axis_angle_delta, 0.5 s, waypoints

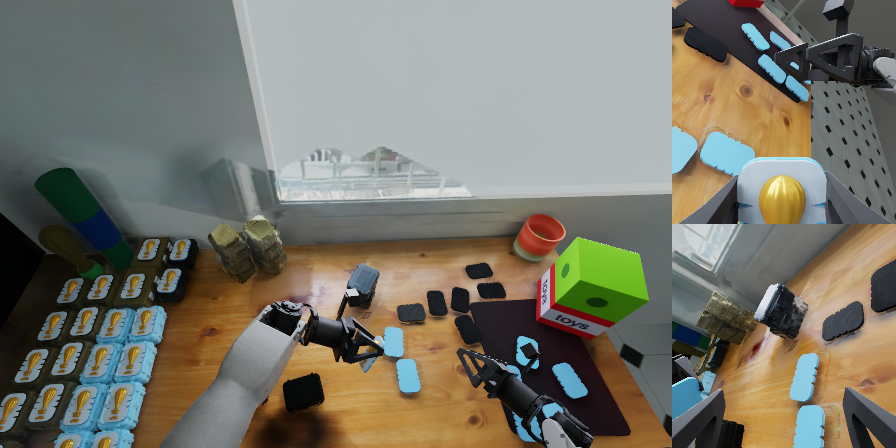R 421 -233 140, 79 57 -22, 19 -58 -80, 73. L 432 -22 170, -13 -93 -35, -74 -14 65, 49. Base. Camera 161 59 901, 65 0 -76, 0 -100 -1

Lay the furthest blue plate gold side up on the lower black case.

right position: -0.3 -9.7 -4.6; rotation: -0.76 0.58 -0.30 33.5; gripper: 7.4
left position: -2.2 8.9 -3.4; rotation: 0.86 -0.50 -0.14 32.6; gripper: 0.8
base: 0.0 0.0 0.0
